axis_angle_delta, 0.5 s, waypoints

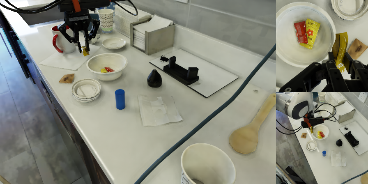R 480 41 122, -2 -2 -100, -87 50 1, 24. Camera 64 -426 406, 67 40 -63, 51 -86 -1

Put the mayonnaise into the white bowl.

position: 3.6 -4.2 -5.0; rotation: 0.37 -0.32 -0.87 2.9; gripper: 0.0
